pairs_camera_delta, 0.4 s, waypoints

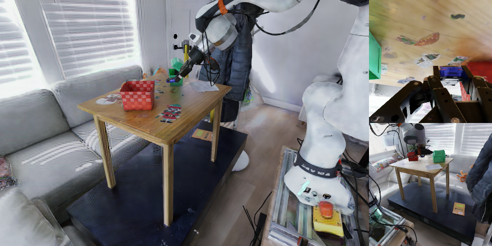R -33 -216 903, -65 67 36, 2 49 -87, 32. Camera 366, 1 -85 -52

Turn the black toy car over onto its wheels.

position x=+12 y=-3 z=-34 rotation rx=-21.0 ry=+18.1 rz=-6.2 grip=-32
